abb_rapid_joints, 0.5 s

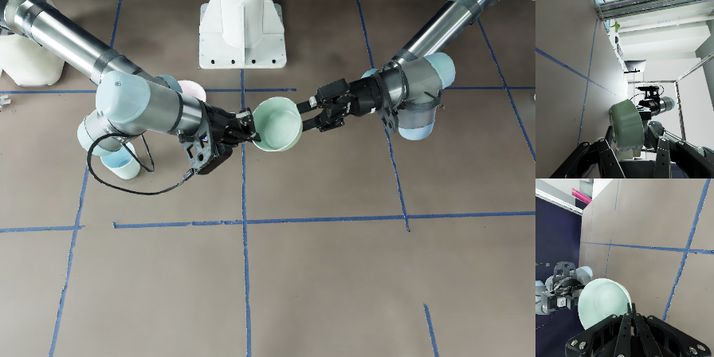R joints 39 -46 71 -26 138 79, 461 18 157, -17 69 -70, 17 -68 -71, 3. L joints -32 -115 -73 -208 -101 -110, 443 116 200, 24 -95 -18, 4 -18 98, 68. Camera 854 -7 804, -41 7 -91, 6 100 5
T_ROB_R: MoveAbsJ [38.9,-46.5,71.2,-26.2,137.8,78.7], vmax, fine, tool0;
T_ROB_R: g_MoveTo 2.5;
T_ROB_L: MoveAbsJ [-32.1,-114.7,-73.0,-207.5,-101.2,-110.1], vmax, fine, tool0;
T_ROB_L: g_MoveTo 68.3;

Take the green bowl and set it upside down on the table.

T_ROB_R: MoveAbsJ [38.9,-46.5,71.2,-26.1,137.9,78.8], vmax, fine, tool0;
T_ROB_R: g_MoveTo 2.2;
T_ROB_L: MoveAbsJ [-32.1,-114.5,-73.3,-207.2,-101.0,-110.0], vmax, fine, tool0;
T_ROB_L: g_MoveTo 11.5;
